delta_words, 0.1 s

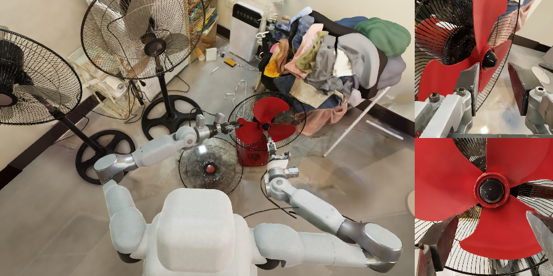R 337 1024 485, 5 35 93, 29 89 -35, 69. L 180 972 554, 90 24 37, 45 -49 -75, 29. Camera 1505, 1 90 44, 100 -1 0

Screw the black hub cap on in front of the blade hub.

R left 1 down 3 near 3 tipaway 0 open 1 L left 2 down 1 near 1 tipaway 0 open 1
